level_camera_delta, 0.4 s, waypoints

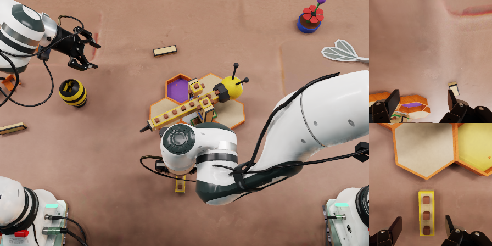R -29 957 198, -1 100 2, 100 1 -3, 69. L -328 919 608, 61 79 7, 7 -14 99, 76. Camera 1042, -1 93 36, 100 2 0

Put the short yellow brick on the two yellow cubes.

R499504492497500498501 L438499511500479496499
